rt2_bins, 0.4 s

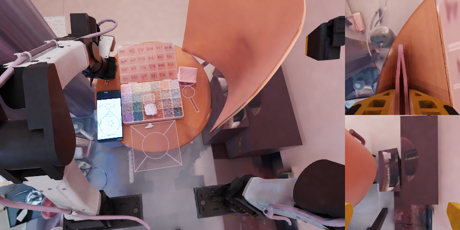R 278 -343 306, 47 1 -88, -1 -100 -1, 94. L 430 161 13, 34 -8 -94, -21 -98 0, 12. Camera 62 16 625, 31 -8 -95, -11 -99 5

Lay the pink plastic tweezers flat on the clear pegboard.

0 128 128 128 128 128 128 0 129 128 154 128 128 128 255
